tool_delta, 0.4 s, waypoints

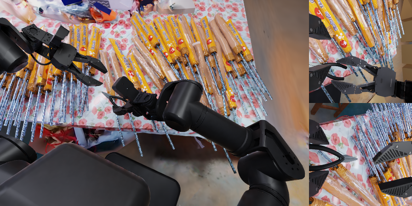R -148 625 269, -62 71 33, 49 2 87, 54. L -211 549 345, 73 67 -15, -21 1 -98, 52. Camera 753, 0 92 39, 100 0 0

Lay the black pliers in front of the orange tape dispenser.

R503539473515500483459 L507503513499500500501
